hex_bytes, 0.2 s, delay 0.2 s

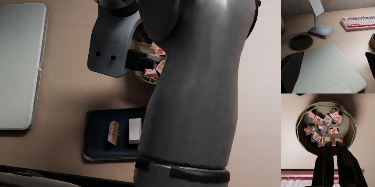R -136 612 293, 2 100 -1, -94 2 35, 4. L -459 518 231, 51 26 82, 86 -3 -52, 82. Camera 708, -22 92 32, 97 23 0

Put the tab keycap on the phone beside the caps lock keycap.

8898268018237F5928FFF800800800800800800000
